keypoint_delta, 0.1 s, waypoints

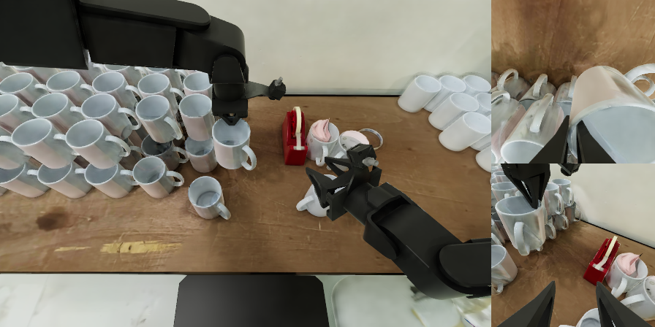R 147 376 209, -43 38 82, 87 -7 49, 43. L -31 379 333, -1 100 5, 3 5 -100, 7. Base. Camera 593, 0 87 50, 100 0 0

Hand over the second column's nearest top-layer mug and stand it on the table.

R489508496497462517510469513 L537501508498499507504499493
